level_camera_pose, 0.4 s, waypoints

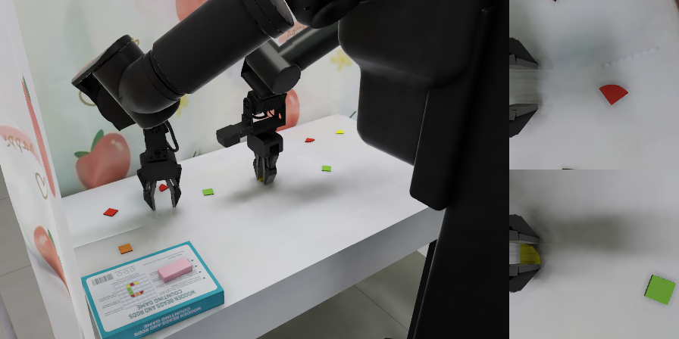R 25 657 1058, 1 100 1, -57 0 82, 23. L -214 647 928, 0 100 0, 97 0 26, 39. Camera 674, 0 52 86, 100 0 0
R506664515501600501443500582023 L447662482500600500597500526039

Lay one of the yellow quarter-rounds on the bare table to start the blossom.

R506665514500600500444500583019
